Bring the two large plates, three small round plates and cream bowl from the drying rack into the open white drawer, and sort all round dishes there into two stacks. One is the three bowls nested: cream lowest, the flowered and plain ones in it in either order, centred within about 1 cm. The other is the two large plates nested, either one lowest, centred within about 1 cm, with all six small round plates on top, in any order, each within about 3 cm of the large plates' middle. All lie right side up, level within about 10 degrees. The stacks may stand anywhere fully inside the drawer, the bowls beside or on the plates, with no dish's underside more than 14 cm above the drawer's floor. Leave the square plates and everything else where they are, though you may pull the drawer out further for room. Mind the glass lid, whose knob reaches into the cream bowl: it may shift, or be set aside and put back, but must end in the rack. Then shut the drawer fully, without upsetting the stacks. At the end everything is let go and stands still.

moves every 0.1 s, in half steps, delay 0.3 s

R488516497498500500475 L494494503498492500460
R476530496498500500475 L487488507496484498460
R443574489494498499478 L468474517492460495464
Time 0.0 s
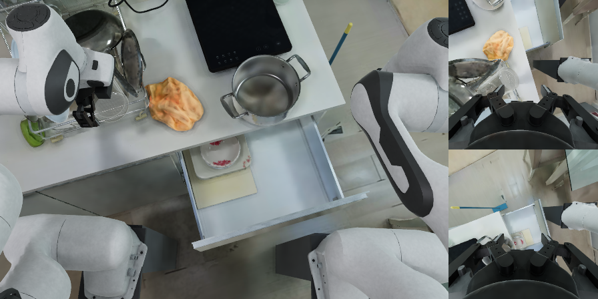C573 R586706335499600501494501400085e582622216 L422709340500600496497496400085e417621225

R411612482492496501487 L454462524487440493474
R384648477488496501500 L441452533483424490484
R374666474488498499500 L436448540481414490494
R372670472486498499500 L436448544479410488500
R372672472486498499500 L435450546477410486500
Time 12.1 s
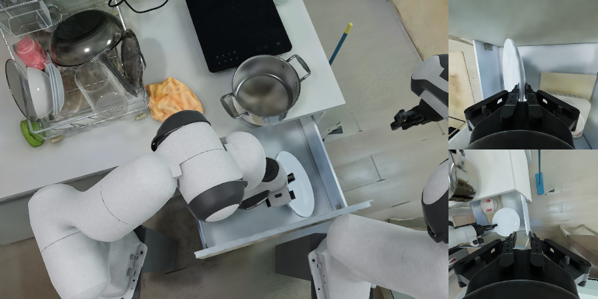C573 R624745341474597496596526513031e590614261 L548826314523597508408525470010e488670293

L555478535505490488491
L549468531505492488491
L546464528505492488491
L542464524505492490491
L540464524505492490491
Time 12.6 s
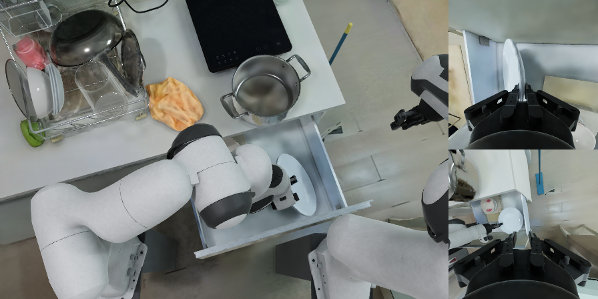C573 R624745341474597496596526513031e590614261 L552834315524597509410526466010e492681292

L536468519505494490491
L525474512503496494491
L512482505
L498488502
L492494499
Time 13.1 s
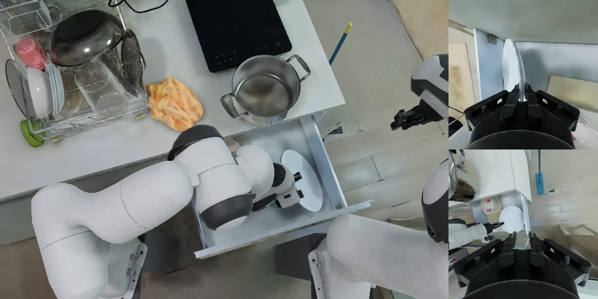C573 R624745341474597496596526513031e590614261 L557831318528595512412531464010e492681291

L490498497
L488500497
L490500495
L492498495
L496498498
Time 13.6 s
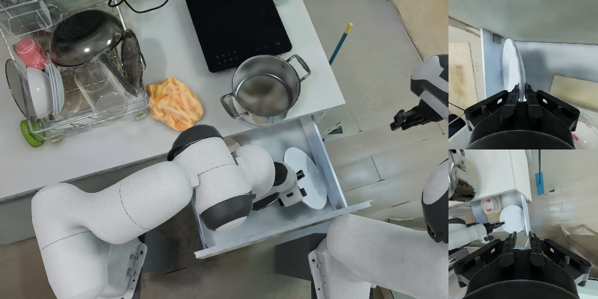C573 R623745341474596496596526513031e590614261 L558830319529595513413531463010e492680291

hold
hold
hold
hold
hold
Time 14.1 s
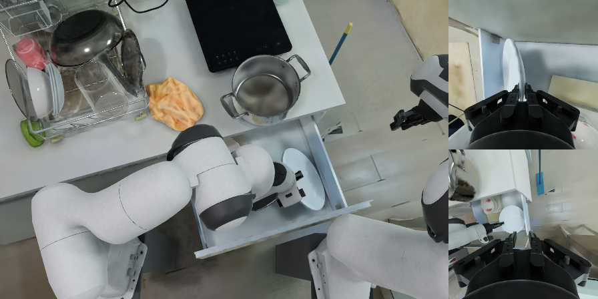C573 R623745341474596496596526513031e590614261 L557830318528595513412530463010e492679291

hold
L502512498
L502524498
L502544496
L505562494
L501574494
L501578494
L489580491
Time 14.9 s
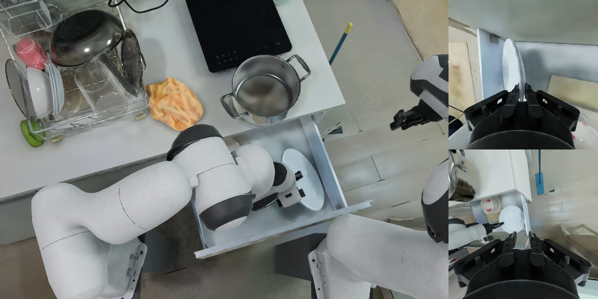C573 R623745341474597496596526513031e590614261 L556831317527596512412529463010e492681291

L479578488503500494491
L471580485503500492491
L460590478
L454600476
L444612473
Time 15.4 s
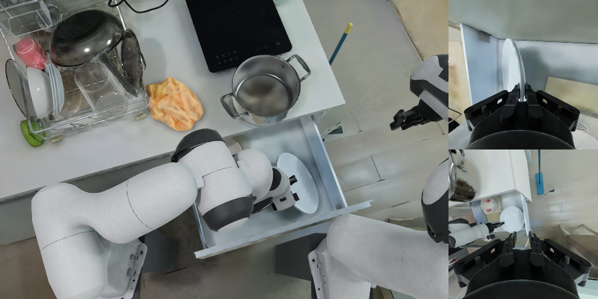C573 R623745341474597496596526513031e590614261 L552840316527596513412530463010e493688291

L439624470
L437632470496502504490
L437638470493502505490
L439640470493502505488
L442638472493502505487
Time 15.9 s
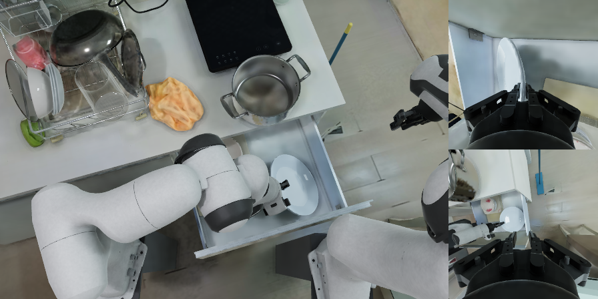C573 R623745341474597496596526513031e590614261 L547849313530594515413534464012e494697291

L446636473493502505486
L450630475493500507490
L454624476491500507490
L456614476491500509490
L454610476491502511490
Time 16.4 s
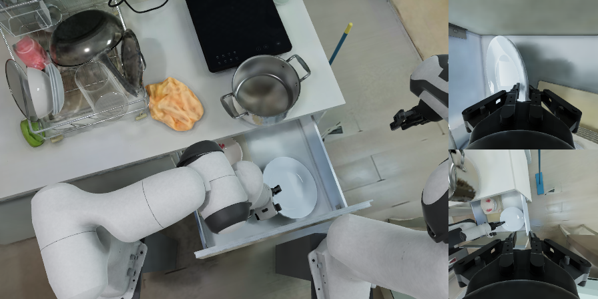C573 R623745341474597496596526513031e590614261 L543860312532593516414536464016e493707291

L452602475491502511526
L448596473489502513526
L446594473489502513525
L464572481493502505515
L481552488496502502506
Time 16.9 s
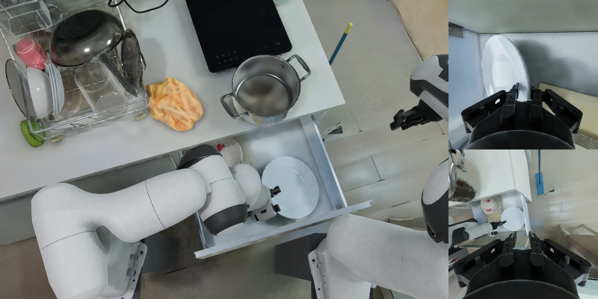C573 R623745341474597496596526513031e590614261 L541866311531594515413534464026e492713291

L491542491
L487538491
L483536488
L483530490
L487520493
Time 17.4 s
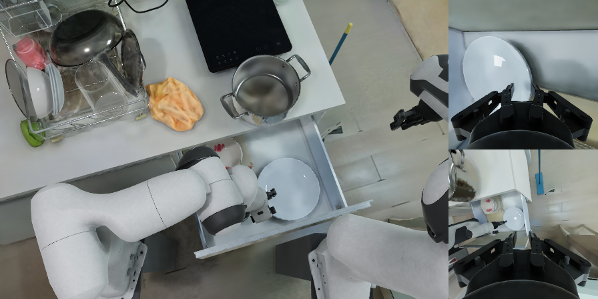C573 R623745341474597496596526513031e590614261 L539871310529595513412532464041e490718291

L496506498
L504494500
L506488503
L502490502
L500490500
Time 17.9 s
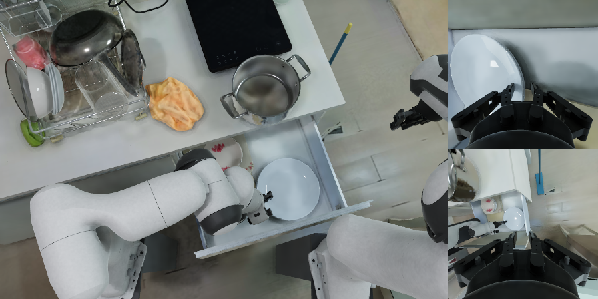C573 R623745341474597496596526513031e590614261 L536876309529595512412531463041e489722291

L498490500
L498492500
L496492500
L494494497
L492496497
L494496497
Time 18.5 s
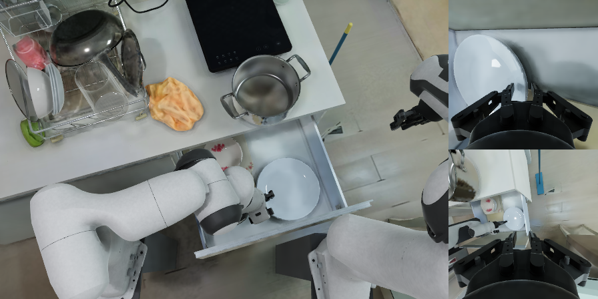C573 R623745341474597496596526513031e590614261 L538875309529595512412532464041e489722291

L496498500
hold
hold
hold
hold
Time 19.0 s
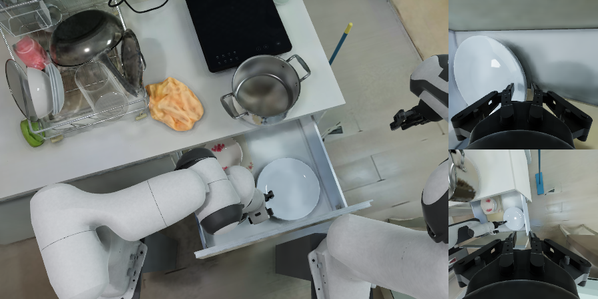C573 R623745341474597496596526513031e590614261 L537875309528595512412531464041e489720291

L496490500
L492478499
L482442496500498502500
L474408496
L460366500495492510490
L445334507491488515490
L434308514486482523494
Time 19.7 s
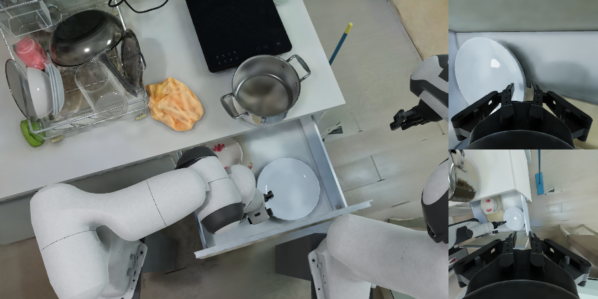C573 R623745341474597496596526513031e590614261 L536871308528595512412530464041e490713293

L424294515481478530500
L420286515479476532500
L419284510479474532500
L419286508479472532500
L419290508481472530500
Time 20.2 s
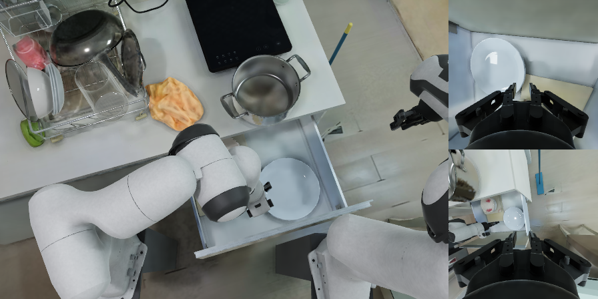C573 R623745341474597496596526513031e590614261 L527842312515599507411517457032e489683295

L419294510483468527500
L420298513486464523500
L418304514488456519500
L418310514490452517500
L418314516493444513500
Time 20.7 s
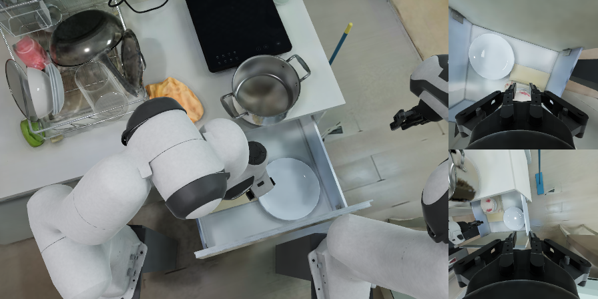C573 R623745341474597496596526513031e590614261 L514806315495600495418493443032e474646291

L418318516495440510500
L416322518499434508500
L412324522503430506500
L405328525508424503500
L401330529510418501500
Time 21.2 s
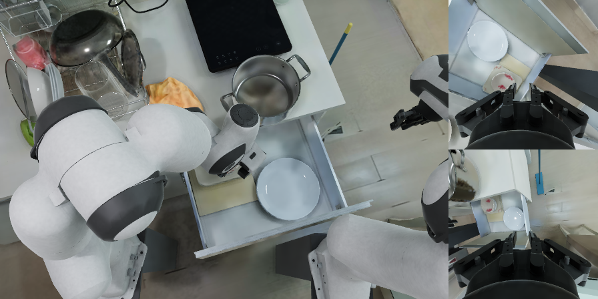C573 R623745341474597496596526513031e590614261 L498773319488598485441481421032e448623279

L393336532514412497500
L388340534516408498500
L384350539518406496500
L380358541518404496500
L375374548516404498500
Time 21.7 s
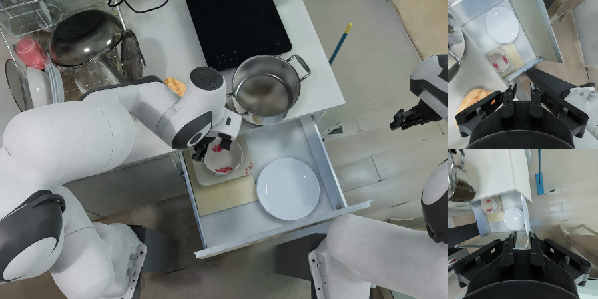C573 R623745341474597496596526513031e590614261 L479744325493598483486482403032e418615264

L369386552514404497500
L364402561512406499500
L357416567510406499500
L350434576508406501500
L345444586506406501500
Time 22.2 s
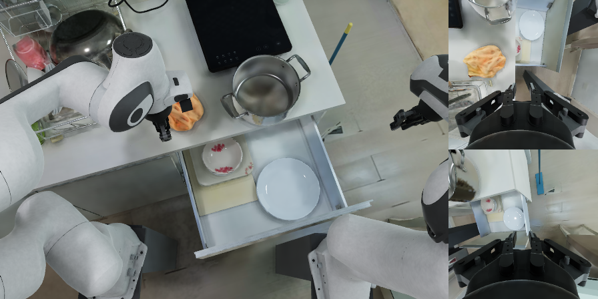C573 R623745341474597496596526513031e590614261 L455722333503599488542488410032e399618243

L338460595504408502500
L332472603502408502500
L327486608500410502500
L324498616500412504500
L324516622503416508500
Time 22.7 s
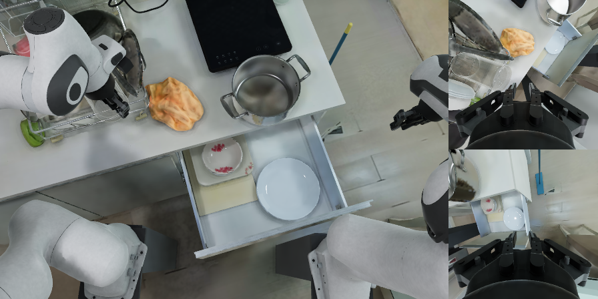C573 R623745341474597496596526513031e590614261 L426714344511599495583488446032e400620234

L326528624507418511500
L336546617511428513500
L347558610515436515500
L370560596515448515500
L390554584515456513500
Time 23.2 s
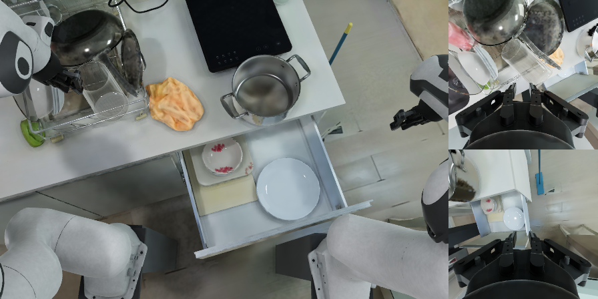C573 R623745341474597496596526513031e590614261 L395716359512599504599489492032e405617243

L419538571513466511500
L438524560511474509500
L459510548507482507500
L470500541506486505500
L477494536506488503500
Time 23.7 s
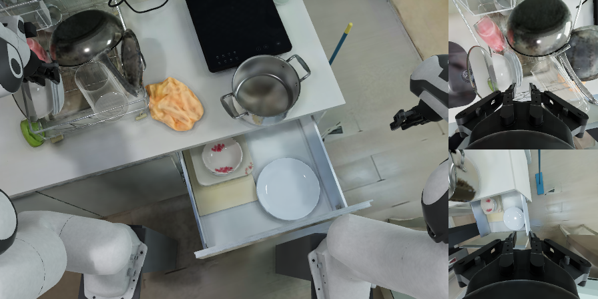C573 R623745341474597496596526513031e590614261 L378726368503599513599495513032e407614256

L479492534506490503500
L481492534504490502500
L481494532504490504500
L483496529504492504500
L488500519
